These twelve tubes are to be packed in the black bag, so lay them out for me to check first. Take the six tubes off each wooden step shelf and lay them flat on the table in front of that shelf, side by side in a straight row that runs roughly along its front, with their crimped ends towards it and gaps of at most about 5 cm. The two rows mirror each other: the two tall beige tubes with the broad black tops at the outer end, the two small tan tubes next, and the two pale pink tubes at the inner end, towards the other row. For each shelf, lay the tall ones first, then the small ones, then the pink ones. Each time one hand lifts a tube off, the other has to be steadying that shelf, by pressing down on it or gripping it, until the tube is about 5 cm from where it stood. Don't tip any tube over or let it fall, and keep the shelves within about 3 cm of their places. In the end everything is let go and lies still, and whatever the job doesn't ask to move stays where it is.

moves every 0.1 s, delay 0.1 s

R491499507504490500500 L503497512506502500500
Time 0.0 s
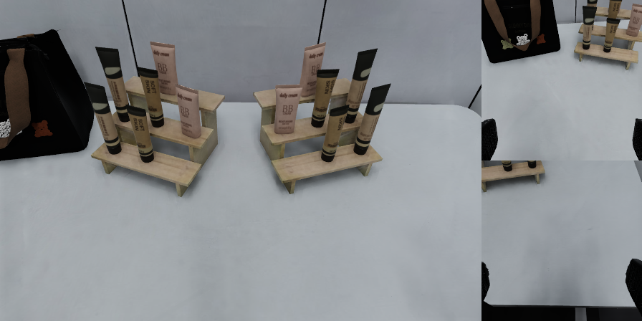C541 R575555275497554584600497505100 L422542273506550586600502492100

R482498514508480500500 L505495524511505501500
R472498520509472499490 L508500536512507502492
R468499523507471499490 L510506542510507503492
R460502528502471496487 L510512545506506504490
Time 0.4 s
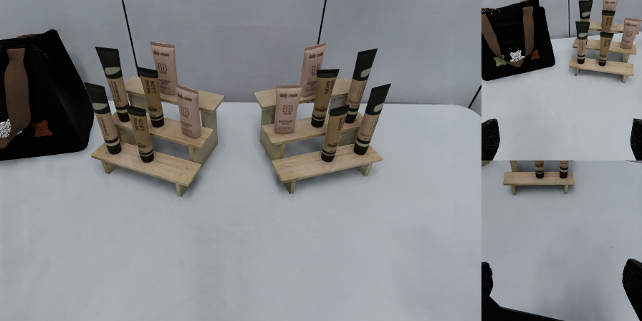C541 R568555278478549584596496528093 L424543281511542590599503487095

R452505532498472494491 L511514545503505505493
R445506535497476491487 L511515545501504505491
R441506537497480491490 L511515545499504505494
R440508538498484492486 L511515545499504504492
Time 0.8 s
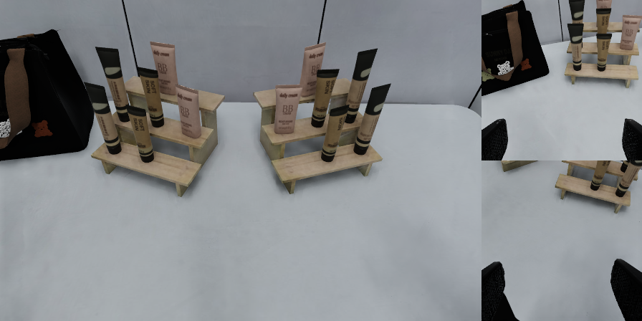C541 R553558287457555571582490557075 L428549296514543589598509481083

R438506538500487495490 L511515546500503504494
R437505539501488499486 L510513546501503503491
R436505539502488503490 L510512547502503502494
R436506538501488507486 L510511547504503500492
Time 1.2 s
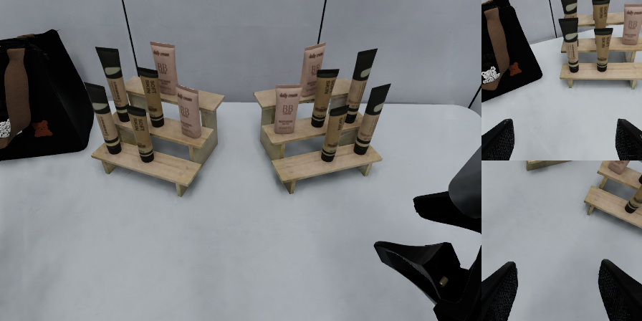C541 R534562299451561563571486569057 L432556310515546587596513476073

R437506538500489509490 L510509549505504499494
R438506539499489512485 L510507550507504497491
R439507540498489514489 L511507550508504495493
R439504539497488518486 L511508550510505494491
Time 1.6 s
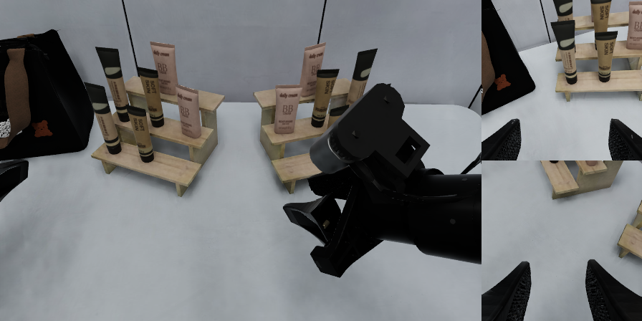C541 R514566312440558555563493577037 L435563325519546587595514472063

R439504538496486519490 L510507551511504493494
R440504538496485520486 L510506551513505491492
R441503538495484522490 L510506550514505490494
R443505537495481522488 L509510547514505489491
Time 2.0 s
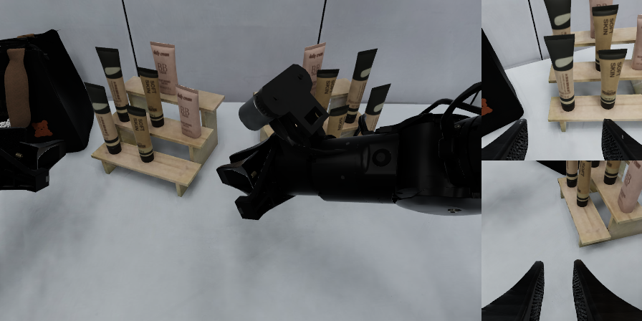C541 R491568326420544541549510586017 L439569344528534590594508468051

R445507535494480522492 L509513544513505489494
R461528522490483515488 L506522532508504491494
R475549510485486508492 L505529520503503492500
R489540502489491503500 L502520510501502495500
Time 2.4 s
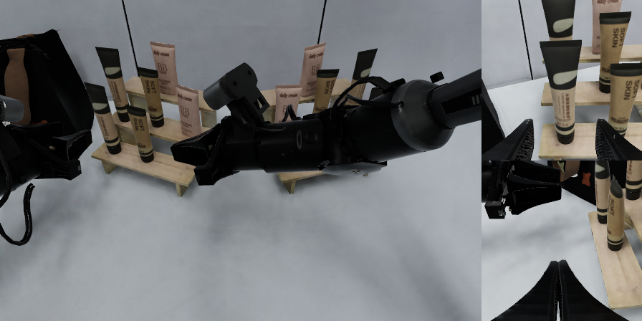C541 R477574335408531523531525592000 L442576354534524591593503464044

R496521500494495501500 L501508505501501497500
R499504500 L500498504
R499498501 L499496503
L499496503
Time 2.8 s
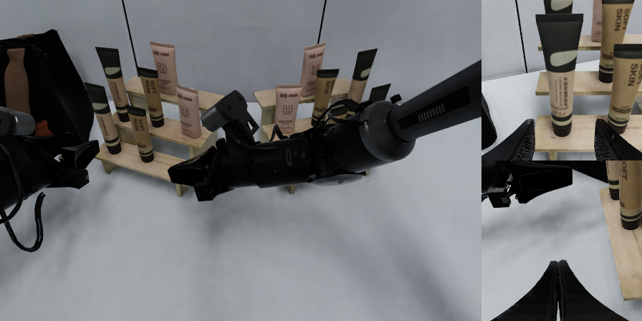C541 R476582335407532516526532591000 L442581355536524590593501463043

L499497503
L500497502
hold
hold
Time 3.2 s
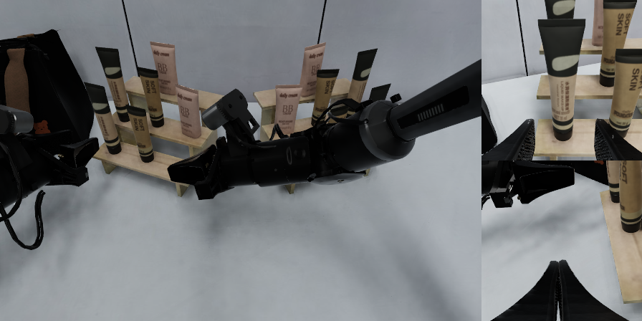C541 R475581335406531515525532591000 L442580356536523590593500463043

hold
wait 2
R496493522503500502500
R492486544507500504500
R497501550504501503500
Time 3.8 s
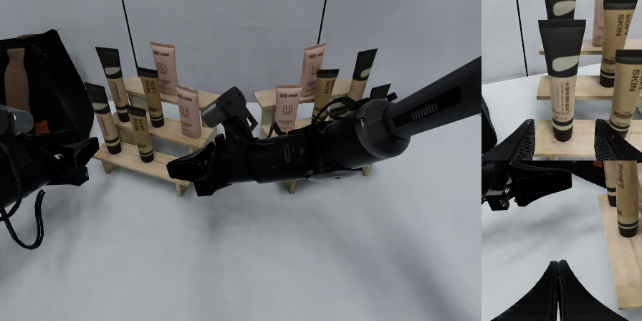C541 R474580339406529516524530592000 L442580356536523590593500463043

R503519545499501500500
R506534527495500497500
R506537513494500496500
R504531503497499498500
